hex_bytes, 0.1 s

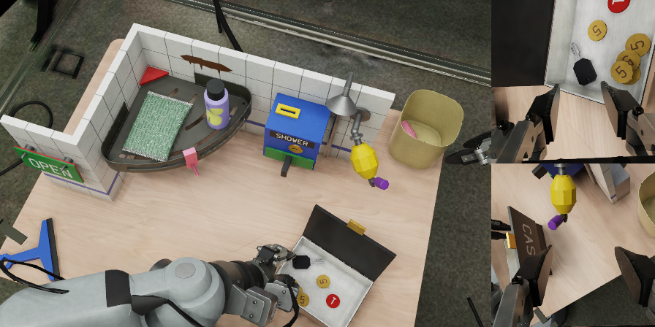R 337 729 365, -54 83 15, 70 35 62, 59. L 76 922 235, 49 79 36, -29 54 -79, 37. Camera 994, 0 90 43, 100 0 0

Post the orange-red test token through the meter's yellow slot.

8008008008008008006768547F18496F08B9890946
